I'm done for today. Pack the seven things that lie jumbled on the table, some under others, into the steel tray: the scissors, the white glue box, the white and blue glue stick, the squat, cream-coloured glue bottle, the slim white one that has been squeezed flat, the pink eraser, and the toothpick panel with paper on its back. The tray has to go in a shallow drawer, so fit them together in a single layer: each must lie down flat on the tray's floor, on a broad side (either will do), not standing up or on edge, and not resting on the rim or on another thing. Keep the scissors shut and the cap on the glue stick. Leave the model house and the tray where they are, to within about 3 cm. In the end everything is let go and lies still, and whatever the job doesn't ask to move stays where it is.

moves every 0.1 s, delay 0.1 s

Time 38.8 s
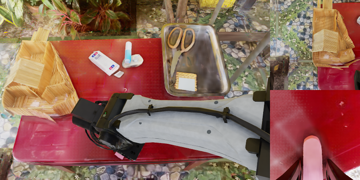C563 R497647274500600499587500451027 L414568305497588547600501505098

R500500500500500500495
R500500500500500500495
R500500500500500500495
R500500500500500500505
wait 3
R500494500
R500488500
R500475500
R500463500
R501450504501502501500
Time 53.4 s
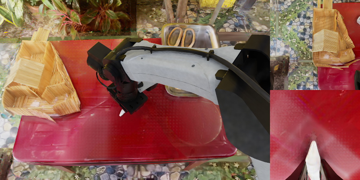C563 R499647304499600499568500427018 L414568305497588547600501505098

R501500499500500500495
R500500499500500500509
hold
hold
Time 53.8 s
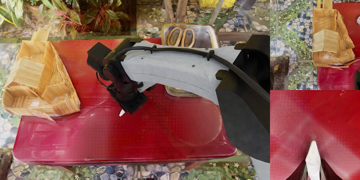C563 R499647304499600500568500427018 L414568305497588547600501505098

hold
R501494500
R501488500
R501476500
R500463499
R500450505
R502442509502499502500
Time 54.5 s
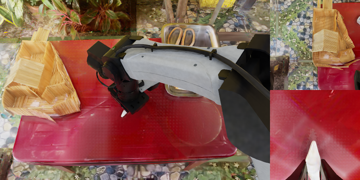C563 R500642303501600498568498427018 L414568305497588547600501505098

R513447516502496501500
R524455521501494500500
R539471530500491499500
R547480538500488498500
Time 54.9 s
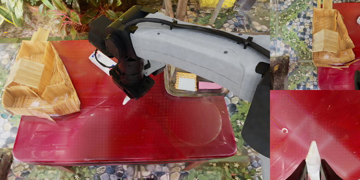C563 R506629310500600499570499428018 L414568305497588547600501505098

R552486545501485499500
R554487549502482499500
R553488552503480500500
R552490553503479500500
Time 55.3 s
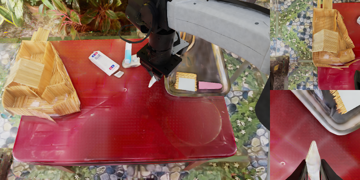C563 R523628323502600498575497434018 L414568305497588547600501505098

R550499551502479499500
R548510547500480498500
R540520538498481497500
R532523532498483498500
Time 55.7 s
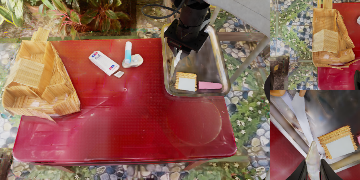C563 R541626339502600501583499445018 L414568305497588547600501505098

R520518524499486499500
R511514519501489500500
R502508514502492500500
R498505512502495500500
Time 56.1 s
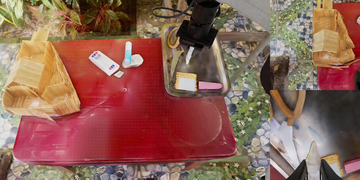C563 R549632345504600499589495454018 L414568305497588547600501505098

R497505510502497501500
R497505510
R497504509
R496504508
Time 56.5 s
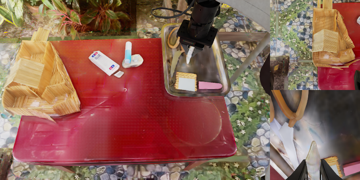C563 R549632345505600499590495457018 L414568305497588547600501505098

R497504508
R498502506
R498500504
R498499502
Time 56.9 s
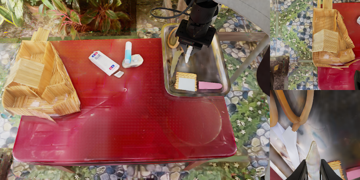C563 R549633347504600500590496457018 L414568305497588547600501505098

hold
hold
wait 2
R500509500500504500500
R501518500500507500500
